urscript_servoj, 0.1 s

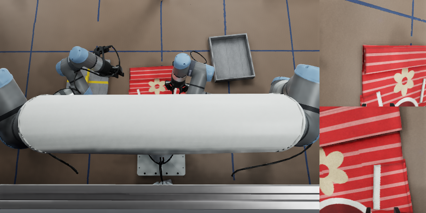R joints 25 -55 100 -94 118 80, 313 -87 78, -21 3 -98, -16 -99 0, 36. L joints -40 -101 -102 -139 -128 -81, 394 225 143, -1 -51 -86, 3 -86 51, 37. Camera -155 -6 1602, 25 1 -97, -1 -100 -1
servoj([0.4398, -0.9650, 1.7460, -1.6425, 2.0586, 1.3976]) # right
rq_move(150) # right
servoj([-0.6937, -1.7709, -1.7890, -2.4187, -2.2288, -1.4104]) # left
rq_move(149) # left

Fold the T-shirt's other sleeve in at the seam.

servoj([0.4426, -0.9630, 1.7565, -1.6562, 2.0602, 1.3953]) # right
rq_move(152) # right
